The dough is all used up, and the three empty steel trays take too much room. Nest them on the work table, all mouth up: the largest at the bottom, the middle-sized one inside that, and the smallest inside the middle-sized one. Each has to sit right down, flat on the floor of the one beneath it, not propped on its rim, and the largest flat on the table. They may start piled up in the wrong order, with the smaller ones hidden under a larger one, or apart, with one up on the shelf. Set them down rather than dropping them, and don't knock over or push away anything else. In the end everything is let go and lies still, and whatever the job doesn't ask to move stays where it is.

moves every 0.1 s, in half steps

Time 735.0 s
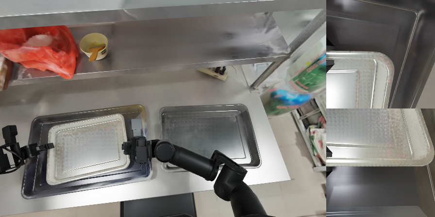C567 R452718293454585525589542519013e557667249 L360718292532585541588457519013e367631205

R536422505 L533420511
R548404507 L546404515
R559430508502502500490 L558430518504504503490
R564464507 L562462519504504503490
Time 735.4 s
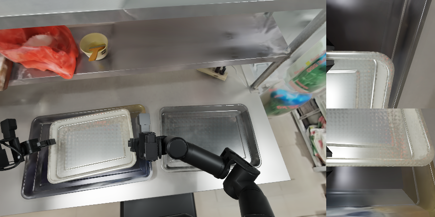C567 R464703293455585525589542518013e567665249 L371703294532586540589458519013e364621201

R568480504 L567480513
R542484504 L541484512e503510496
R542490504502502502490 L540488514502502500490e504522499
R558494502 L556492516
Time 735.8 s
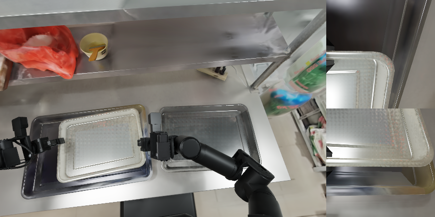C567 R475701294454585526589542517013e577663247 L382702295532586539589458518013e364623201

R572496506500504500490 L572492520504504499490
R546496504 L544492516
R546496504 L544490516
R562494507 L560492517
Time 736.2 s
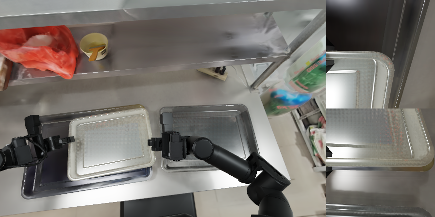C567 R486702294455585526589542515013e586660243 L393702296533586539589458516013e365628201

R574494506502502500490 L572494518504502499490
R546494504e533488478 L544492514
R546496502e531488478 L544492514
R560496504500502500490 L558492516502502502490
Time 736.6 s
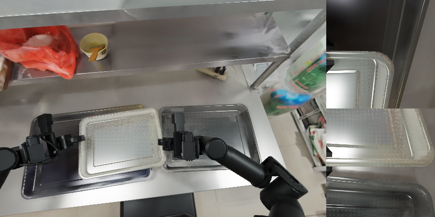C567 R498702294455585527589543515013e595656239 L405702298534586539590458515013e368633203

R574496506 L572492518
R546494506502502500490 L546490517
R546494504 L546492515
R560494504500504500490 L558492516502502498490
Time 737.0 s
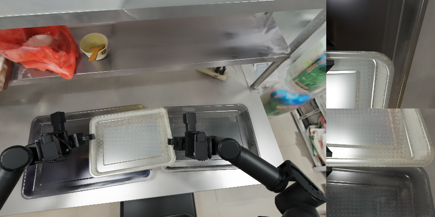C567 R509702295455585527589543514013e604650235 L416702300533586538590459514013e371639205

R574496506 L572492518
R548496507 L546490515
R550496505 L548490515
R562496505502502502490 L560492517502502500490
